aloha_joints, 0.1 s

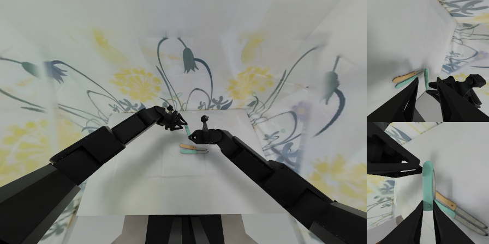R joints -7 25 43 -105 -66 -23 48, 424 -26 114, 23 68 -70, 22 -74 -64, 19. L joints 28 -26 -52 87 105 32 -49, 492 19 125, -2 -78 -63, 18 -62 76, 39. Torso joints 20. Base. Camera 223 23 641, 49 -1 -87, 0 -100 1
[0.495, -0.446, -0.916, 1.521, 1.838, 0.550, -0.864, 0.39, -0.121, 0.430, 0.752, -1.824, -1.144, -0.398, 0.841, 0.19, 0.020, 0.000, 0.000, 0.000]

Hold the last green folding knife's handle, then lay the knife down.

[0.495, -0.431, -0.922, 1.509, 1.832, 0.552, -0.856, 0.40, -0.121, 0.430, 0.752, -1.824, -1.144, -0.398, 0.841, 0.00, 0.020, 0.000, 0.000, 0.000]
